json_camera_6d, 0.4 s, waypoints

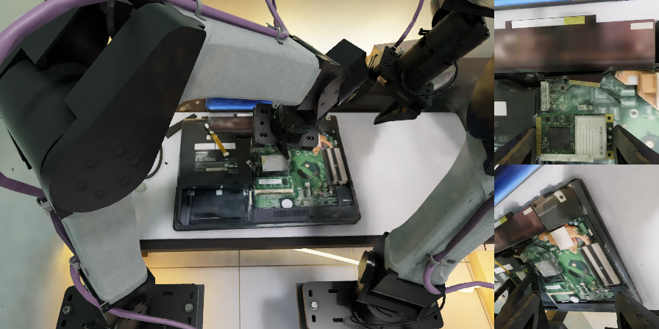R 208 -98 568, -42 45 79, 80 59 10, 53. L 52 -51 602, -13 14 98, 99 6 12, 50. Camera 563, 1 -54 -84
{"right": {"position": [0.208, -0.098, 0.568], "rotation": [0.417, -0.676, 0.608, 0.804, 0.586, 0.101], "gripper": 0.053}, "left": {"position": [0.052, -0.051, 0.602], "rotation": [0.038, -0.989, 0.142, 0.991, 0.055, 0.121], "gripper": 0.050}}

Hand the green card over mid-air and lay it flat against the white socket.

{"right": {"position": [0.208, -0.098, 0.568], "rotation": [0.416, -0.676, 0.608, 0.804, 0.585, 0.102], "gripper": 0.054}, "left": {"position": [0.047, -0.049, 0.605], "rotation": [0.036, -0.988, 0.148, 0.988, 0.058, 0.145], "gripper": 0.045}}
